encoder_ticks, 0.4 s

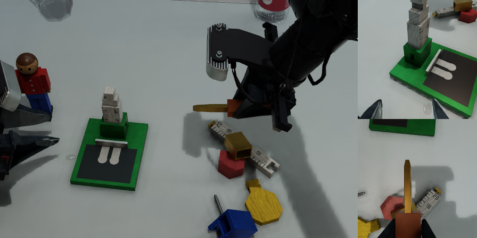R joints 20 123 108 -62 -26 -71, 419 -83 110, 2 49 -87, 100 3 3, 22. L joints 6 111 50 10 59 48, 399 200 54, 41 -81 -41, -89 -45 1, 44. Camera -31 -29 623, 63 5 -77, 7 -100 0
2270,3445,3282,1338,1751,1244,22,2118,3306,2615,2165,2715,2590,44

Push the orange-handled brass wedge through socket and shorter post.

2354,3565,3305,1491,1755,1399,0,2118,3306,2617,2165,2715,2590,45
